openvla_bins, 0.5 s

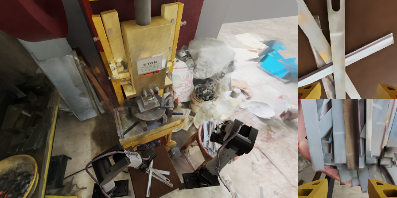R 528 338 941, 7 60 80, 94 24 -26, 38. L -13 471 863, 18 54 82, 51 -77 39, 54. Camera 1603, -3 -64 -77

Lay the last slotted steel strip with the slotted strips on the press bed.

128 128 128 128 128 128 103 129 127 128 128 128 128 146
